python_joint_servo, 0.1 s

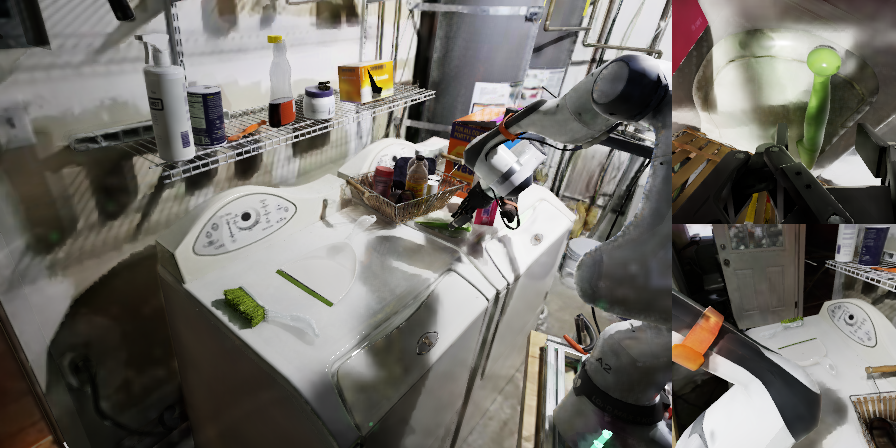R joints -83 30 28 -118 40 164 -102, 391 -543 43, 50 -12 -86, -4 99 -16, 51. Camera 255 665 673, 36 -79 -50, -90 -43 4
arm.servo_j([-1.449, 0.526, 0.485, -2.066, 0.699, 2.870, -1.778])
arm.gripper.move(0.051)

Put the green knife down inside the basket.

arm.servo_j([-1.396, 0.563, 0.447, -2.035, 0.682, 2.909, -1.728])
arm.gripper.move(0.050)
